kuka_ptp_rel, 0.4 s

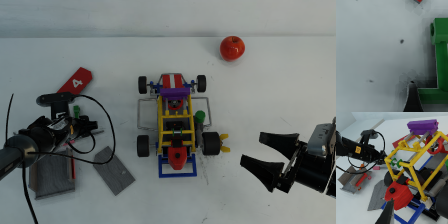R joints -10 84 -34 -81 -64 68, 318 -154 192, 54 80 -26, 69 -60 -42, 91. L joints -5 115 -65 34 13 -48, 471 276 16, 55 7 -83, 14 -99 1, 47. Camera 97 23 684, 53 0 -85, -1 -100 0

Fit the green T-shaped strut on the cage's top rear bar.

R: GRIP(91.3)
L: PTP_REL {A1 -0.31, A2 -2.63, A3 -1.10, A4 -5.18, A5 3.12, A6 6.23}
L: GRIP(4.3)
